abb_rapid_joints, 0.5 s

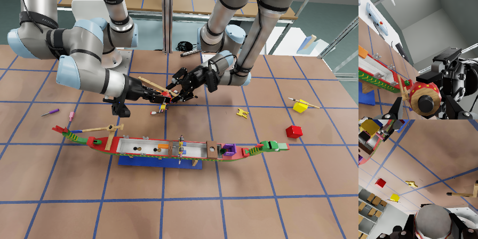R joints 93 -81 109 -104 -37 38, 452 -2 240, -20 79 -58, -74 -51 -44, 46. L joints -91 -123 -143 78 39 -58, 435 21 240, 61 -79 -9, -30 -33 90, 56. Camera 816 17 706, -50 7 -86, 2 100 6
T_ROB_R: MoveAbsJ [93.1,-80.8,109.4,-104.0,-37.2,38.5], vmax, fine, tool0;
T_ROB_R: g_MoveTo 46.0;
T_ROB_L: MoveAbsJ [-91.1,-122.6,-143.4,78.1,38.7,-57.8], vmax, fine, tool0;
T_ROB_L: g_MoveTo 55.9;

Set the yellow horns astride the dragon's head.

T_ROB_R: g_MoveTo 5.7;
T_ROB_L: MoveAbsJ [-89.8,-122.2,-144.7,78.9,37.3,-57.4], vmax, fine, tool0;
T_ROB_L: g_MoveTo 56.1;
